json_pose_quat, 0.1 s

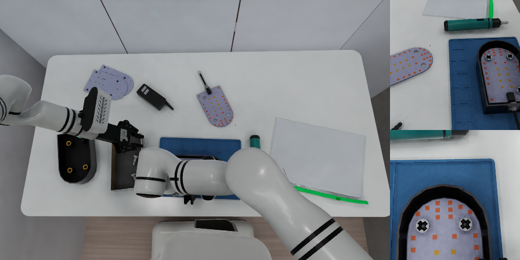R 203 28 51, -1 -21 -98, -100 1 1, 17. L 331 188 149, 0 -58 -82, -100 1 0, 21. Camera 157 -2 852, 28 4 -96, 2 -100 -3
{"right": {"position": [0.203, 0.028, 0.051], "rotation": [0.079, 0.700, -0.706, 0.070], "gripper": 0.017}, "left": {"position": [0.331, 0.188, 0.149], "rotation": [0.214, 0.671, -0.677, 0.213], "gripper": 0.021}}

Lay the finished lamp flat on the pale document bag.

{"right": {"position": [0.206, 0.028, 0.048], "rotation": [0.077, 0.702, -0.705, 0.073], "gripper": 0.016}}
